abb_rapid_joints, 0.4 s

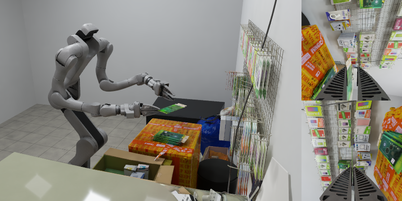R joints -80 3 0 -118 86 -21 4, 537 -89 182, 94 33 1, 1 0 -100, 4. L joints 60 -9 -19 -119 -105 51 38, 582 96 215, 83 -52 -20, 17 -11 98, 29. Camera 1057 -1673 855, -32 88 -34, 94 34 0
T_ROB_R: MoveAbsJ [-80.4,3.4,0.0,-117.7,86.0,-21.2,3.6], vmax, fine, tool0;
T_ROB_R: g_MoveTo 3.7;
T_ROB_L: MoveAbsJ [60.0,-9.4,-19.3,-119.1,-105.4,51.3,38.3], vmax, fine, tool0;
T_ROB_L: g_MoveTo 29.4;

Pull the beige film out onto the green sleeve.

T_ROB_R: MoveAbsJ [-80.6,3.4,0.1,-117.8,85.7,-21.0,3.5], vmax, fine, tool0;
T_ROB_R: g_MoveTo 0.0;
T_ROB_L: MoveAbsJ [60.2,-9.3,-19.2,-118.7,-105.1,51.3,37.5], vmax, fine, tool0;
T_ROB_L: g_MoveTo 29.0;
